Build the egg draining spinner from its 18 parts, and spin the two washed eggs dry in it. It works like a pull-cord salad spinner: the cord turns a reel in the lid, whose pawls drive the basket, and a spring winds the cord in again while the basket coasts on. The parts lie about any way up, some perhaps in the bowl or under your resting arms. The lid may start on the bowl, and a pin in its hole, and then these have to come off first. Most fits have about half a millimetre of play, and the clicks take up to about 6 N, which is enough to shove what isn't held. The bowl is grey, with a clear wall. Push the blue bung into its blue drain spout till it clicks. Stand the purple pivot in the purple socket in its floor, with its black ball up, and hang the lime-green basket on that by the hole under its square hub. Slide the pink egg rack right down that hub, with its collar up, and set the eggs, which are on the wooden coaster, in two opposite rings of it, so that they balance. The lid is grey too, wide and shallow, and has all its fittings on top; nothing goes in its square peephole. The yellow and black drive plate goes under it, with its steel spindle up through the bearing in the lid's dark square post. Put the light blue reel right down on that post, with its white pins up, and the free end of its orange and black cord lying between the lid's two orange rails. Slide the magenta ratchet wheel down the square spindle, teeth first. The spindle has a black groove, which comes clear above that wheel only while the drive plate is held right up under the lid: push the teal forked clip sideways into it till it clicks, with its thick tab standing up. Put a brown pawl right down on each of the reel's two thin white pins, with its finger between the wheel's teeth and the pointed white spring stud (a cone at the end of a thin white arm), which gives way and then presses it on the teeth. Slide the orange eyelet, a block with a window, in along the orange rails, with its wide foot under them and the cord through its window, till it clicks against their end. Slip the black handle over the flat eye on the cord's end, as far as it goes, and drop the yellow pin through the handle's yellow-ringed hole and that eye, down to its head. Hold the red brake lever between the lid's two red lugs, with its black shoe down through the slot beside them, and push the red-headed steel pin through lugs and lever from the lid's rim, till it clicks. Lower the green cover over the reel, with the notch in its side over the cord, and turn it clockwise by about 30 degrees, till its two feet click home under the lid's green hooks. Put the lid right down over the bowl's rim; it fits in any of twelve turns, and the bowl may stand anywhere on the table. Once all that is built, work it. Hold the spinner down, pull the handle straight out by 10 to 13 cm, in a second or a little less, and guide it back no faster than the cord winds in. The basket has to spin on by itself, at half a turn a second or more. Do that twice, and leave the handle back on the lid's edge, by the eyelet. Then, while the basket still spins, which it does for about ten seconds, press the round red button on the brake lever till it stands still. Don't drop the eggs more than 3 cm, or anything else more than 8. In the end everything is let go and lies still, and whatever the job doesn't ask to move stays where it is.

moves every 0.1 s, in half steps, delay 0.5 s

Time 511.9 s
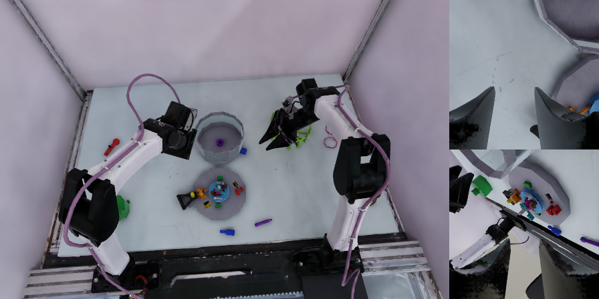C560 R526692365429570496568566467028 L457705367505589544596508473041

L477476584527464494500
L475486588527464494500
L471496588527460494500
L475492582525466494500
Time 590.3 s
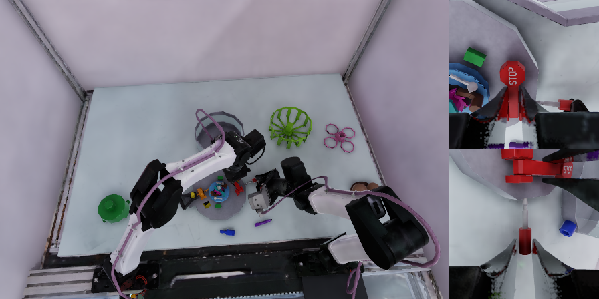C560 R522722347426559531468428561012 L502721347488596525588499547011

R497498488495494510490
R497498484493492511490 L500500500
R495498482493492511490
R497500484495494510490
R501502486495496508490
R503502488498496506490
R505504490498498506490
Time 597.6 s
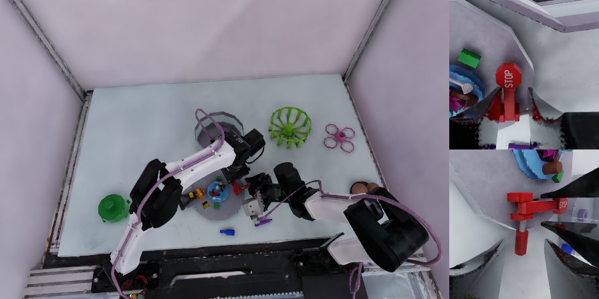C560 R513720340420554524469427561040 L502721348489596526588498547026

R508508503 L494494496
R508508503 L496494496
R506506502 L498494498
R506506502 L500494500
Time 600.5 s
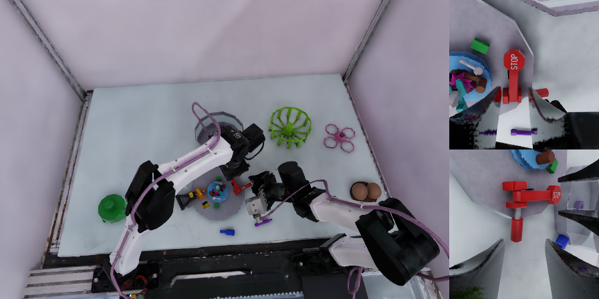C560 R517716340421555528471427561041 L500711346489596526588497547027

R499504490 L412468491507518507500
R499500490492506499500 L412478495509518507500
R497494492486514497500 L412486497509518507500
R496490494482522497500 L414492495509518507500
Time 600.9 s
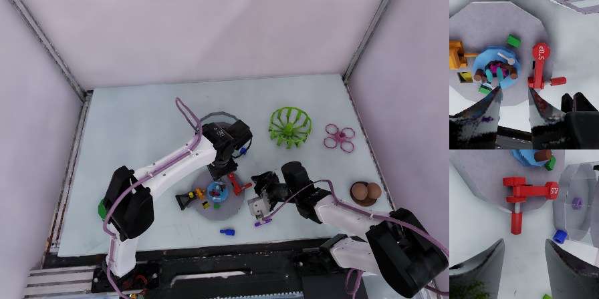C560 R519715339422556528470428562041 L490703343489595528590498544027

R494484500480528494500 L414492497511520507500
R493478507480534494500 L416492499511520507500
R495480512480536494500 L416494499511520507500
R497482512478538494500 L416494499511520507500
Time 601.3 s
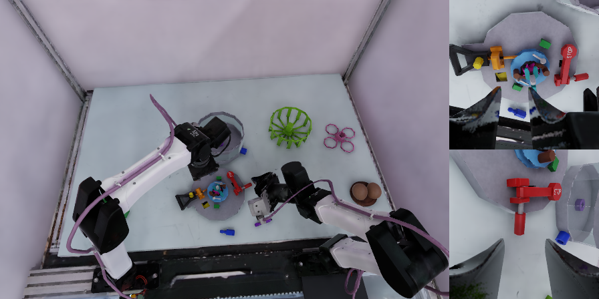C560 R519716338422557526470429564041 L476696341489595530592498539027

R497486510478540494500 L416496499509522507500
R495488510479538492500 L418496497509522507500
R497492510479538492511 L420494498510522505500
R499496510479540492511 L422496496508524505500
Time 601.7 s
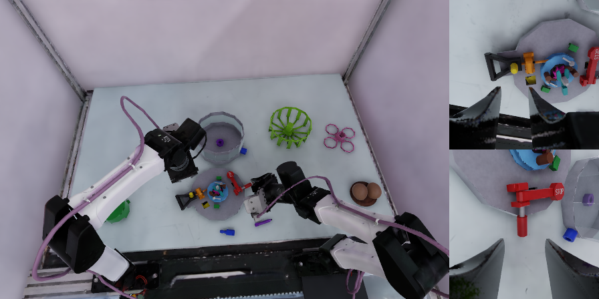C560 R518714337426561528475436572041 L462693338490593534594497534027

R501502508477540490508 L424496496506524504500
R502504506477540490510 L426496498506526504500
R500502506479538492510 L426496498506526502500
R500500506479538492507 L428496498506526502500
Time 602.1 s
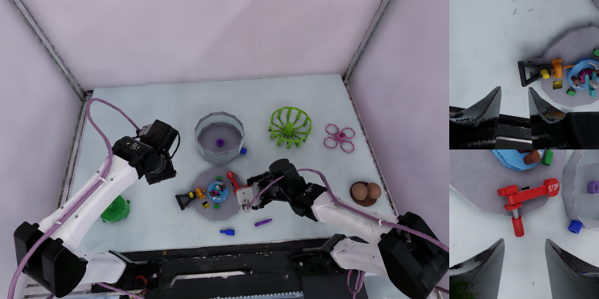C560 R516712337431565532484444581042 L447690336490591540596498529027

R498500506479538492510 L428490498506528502500
R498500506479540492510 L430488500506530502500
R498500506481538492507 L436490501506530502500
R498502506479542490510 L444490501504528502500
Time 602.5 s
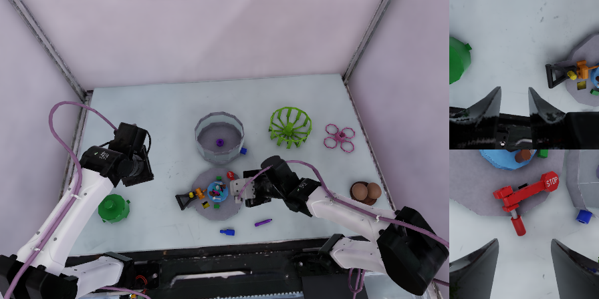C560 R516712338439571534495453588057 L433686334490589544597499524027

R496502506475544490509 L454490502504528502500
R496500506481536490507 L475494506502526500500
R498502504481538490500 L493496511502522498500
R500504500479540490500 L507498515504518498500
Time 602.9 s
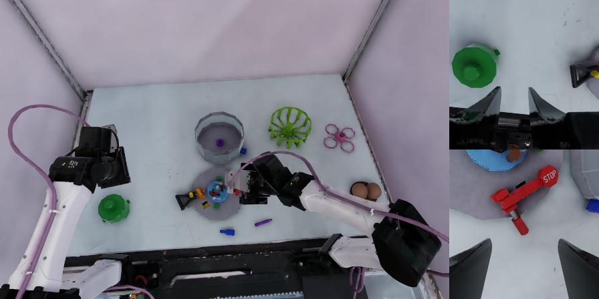C560 R515712338446577535507463593069 L418682332491588547598499520027

R496502502475546488500 L511500515504514496500
R494502504473550488500 L509500515504510496500
R498502502471552486500 L507502515502508496500
R502504500471552486500 L505502514502506498500
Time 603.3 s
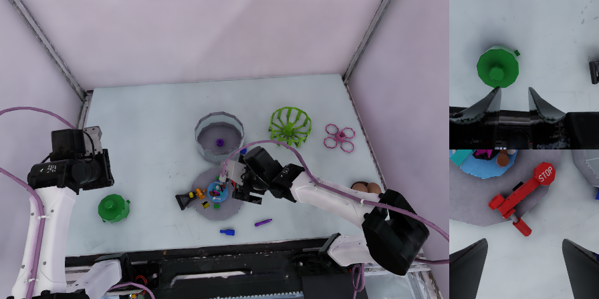C560 R514712339454582534521473594078 L409681330492587548599501514027

R504506498469552485500 L503502514
R504506496469552485500 L501502514
R506506498469552483500 L499500512
R506504498469552483500 L499498508
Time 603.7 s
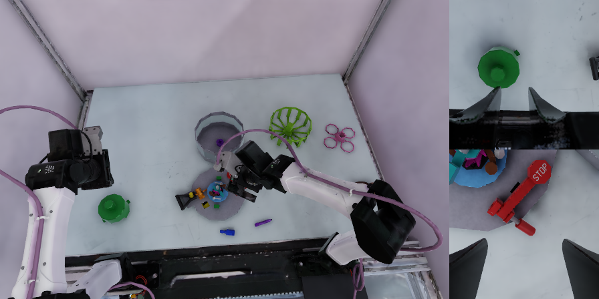C560 R512711340463588530537484592078 L410680330495587549600500510027

R506504496469552483500 L500498504
R508504497469552483500
R508504495469552483500
R509504493467552483500
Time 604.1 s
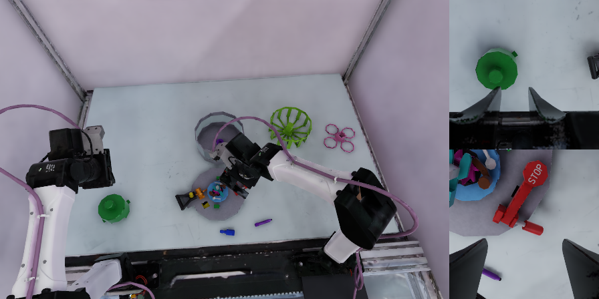C560 R510712339473594522555496584078 L411681331497587549600499507027

R507510493471546486500
R507516491475540486500
R509520491483528489500
R509522491489518491500
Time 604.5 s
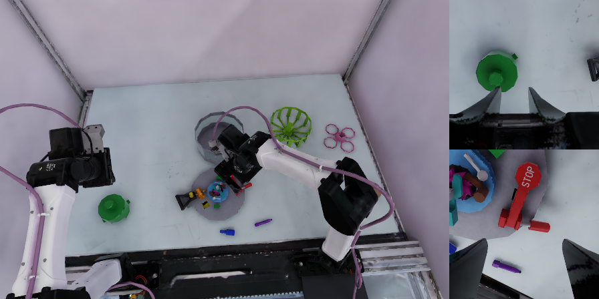C560 R509712340482597514571503570078 L410681332497587550600499507027

R506520496495510494500
R506522498496508494500
R508524501498506494500
R508522501498506494500
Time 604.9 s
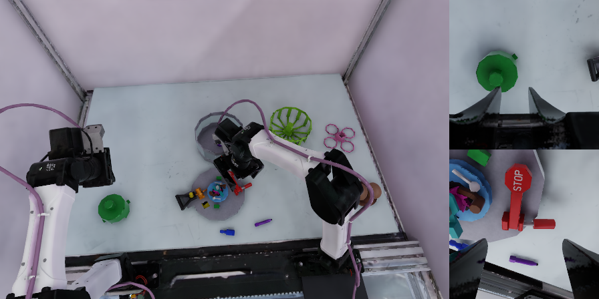C560 R508713340489599504584507554078 L410681332497587550600499507027

R508520501498504494500
R508520501498504494500
R508520501498504494500
R508518501500504494500
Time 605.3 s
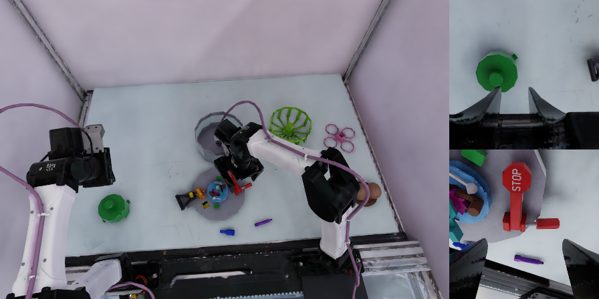C560 R508714339490599501586508551078 L411681332497587550600499507027

R508516501500504494500
R506510500
R504506502
R504502504
R504500504
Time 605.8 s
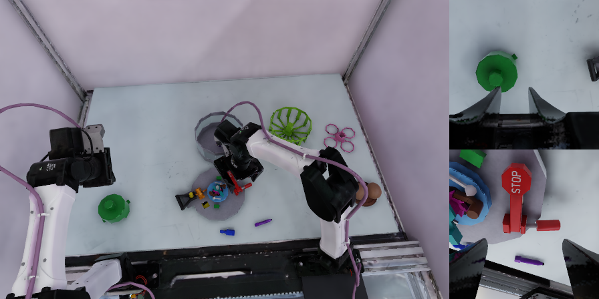C560 R508715339490599501586508550078 L411681332497587550600499507027

R504500502
hold
hold
R502504502
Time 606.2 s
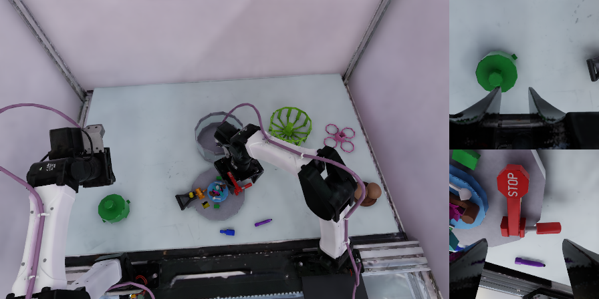C560 R509717339491600500587508549078 L411681332497587550600499507027

R502508502
R504512504500502500500
R504514506
R502516506502502498500
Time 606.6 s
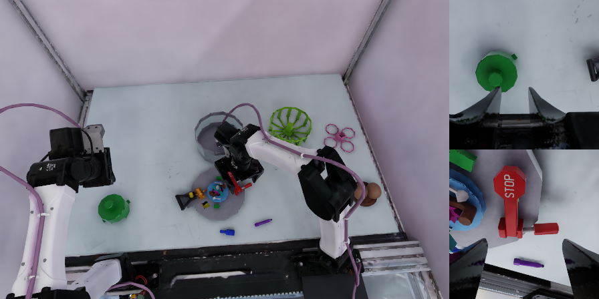C560 R509717339492600501587507549078 L411681332497587550600499507027

R501516508
R500512504
R498506504
R498502502
